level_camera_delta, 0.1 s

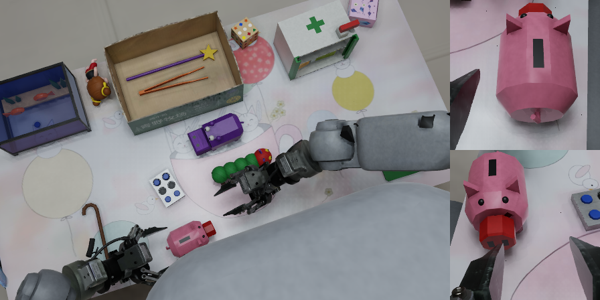R -5 1126 135, -74 60 -32, -43 -3 90, 47. L -117 1130 43, 71 61 34, 44 -1 -90, 80. Camera 1221, 0 97 22, 100 0 0

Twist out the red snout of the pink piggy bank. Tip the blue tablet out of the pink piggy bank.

R504507482497499500501 L500500500500500500501
